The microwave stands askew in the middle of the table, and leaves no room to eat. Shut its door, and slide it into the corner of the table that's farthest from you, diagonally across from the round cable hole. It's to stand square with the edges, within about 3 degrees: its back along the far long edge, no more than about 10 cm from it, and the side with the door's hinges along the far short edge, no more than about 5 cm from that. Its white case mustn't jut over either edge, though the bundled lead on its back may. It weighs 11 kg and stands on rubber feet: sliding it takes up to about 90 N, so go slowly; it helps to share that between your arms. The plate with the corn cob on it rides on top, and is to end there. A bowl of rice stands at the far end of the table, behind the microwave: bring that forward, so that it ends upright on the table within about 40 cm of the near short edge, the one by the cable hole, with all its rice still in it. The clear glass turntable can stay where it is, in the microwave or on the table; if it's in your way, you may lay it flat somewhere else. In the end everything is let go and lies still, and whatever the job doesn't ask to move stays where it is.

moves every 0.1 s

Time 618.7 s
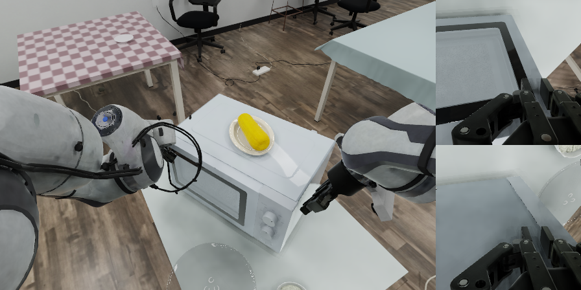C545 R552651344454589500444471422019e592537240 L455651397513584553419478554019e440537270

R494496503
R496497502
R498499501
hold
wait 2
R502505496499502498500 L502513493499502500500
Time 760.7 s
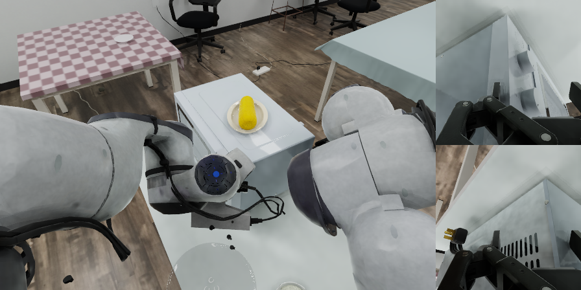C545 R569679407444579527460504408082e548565305 L498659367503585553400499507082e446536261

R500500500500500500500 L500500500
R500500500500500500500
hold
hold
hold
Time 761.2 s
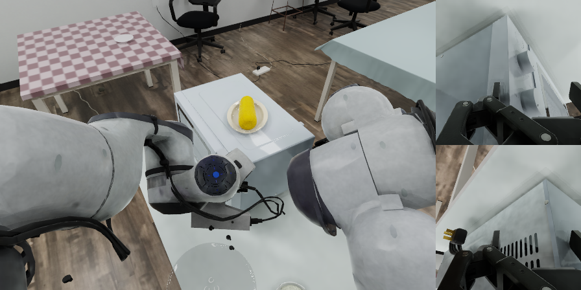C545 R569679407445579527460503408082e548565305 L498659367503585553400499507082e445536261

R495493510 L494494510
R491485519499499501500 L488488519
R486473532502501503500 L480479530503497500500
R481461544506503506500 L471469541505494500500
R466414580515511515500 L438435574512484502500
R450367616523518523500 L404402607519475503500
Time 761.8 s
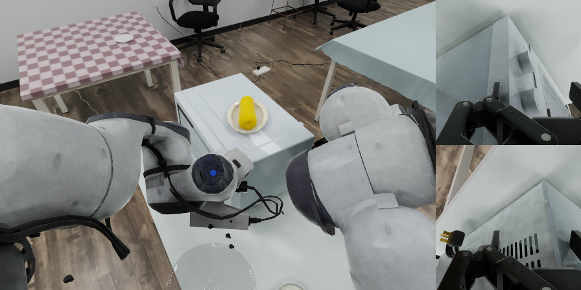C545 R569679407445580524462501408082e548566306 L499659367504585553400500508083e445536262

R451366616523518523500e520483493 L405402606519475503500
R500500500500500500500 L500500500500500500500
R500500500500500500500 L500500500
R492490514 L503501498
R493493508 L503499500
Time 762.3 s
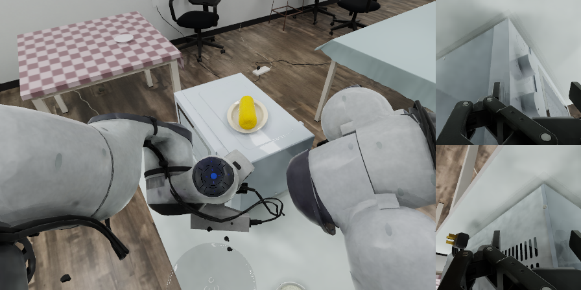C545 R571679407445579527458502409082e548566306 L499660367504585553400500508082e445536262

R496499500
R498502496
R498503495
R498502495
R498502496
